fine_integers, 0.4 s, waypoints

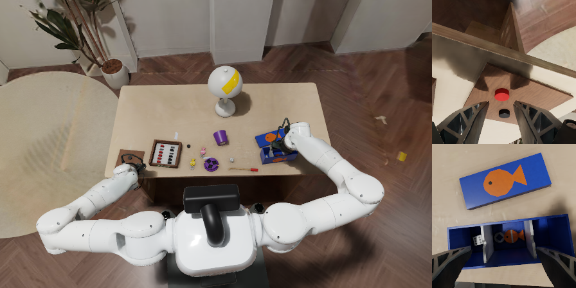R 432 -348 109, 28 6 -96, -3 -100 -7, 79. L 416 389 36, 56 18 -81, -32 95 -1, 28. Camera -133 0 1251, 47 -3 -88, -6 -100 0
43204,-34830,10911,-30469,644,-4297,7903,41590,38899,3600,-4102,24895,1186,2762

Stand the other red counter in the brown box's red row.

43339,-36643,10815,-29207,-5862,-4384,7812,41517,38915,3446,-4083,24923,1209,2704
